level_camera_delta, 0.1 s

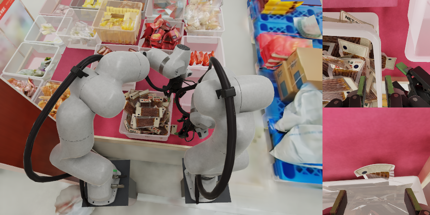R 96 1114 428, -60 78 15, -23 1 -97, 84. L 63 987 556, -12 95 -29, 99 8 -13, 32. Camera 1181, 0 89 45, 100 0 0

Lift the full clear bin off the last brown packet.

R493523501499498499499 L499520498501497498499
